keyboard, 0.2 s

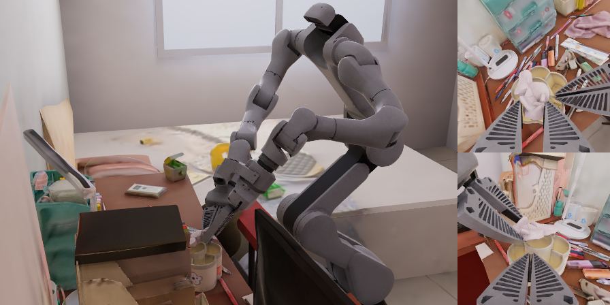R -60 740 1330, -29 43 -85, -95 0 33, 2. L -50 703 1272, -60 79 -13, 26 35 90, 42. Camera 835, 0 34 94, 100 0 0

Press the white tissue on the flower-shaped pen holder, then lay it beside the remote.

L> f2 w1 x3
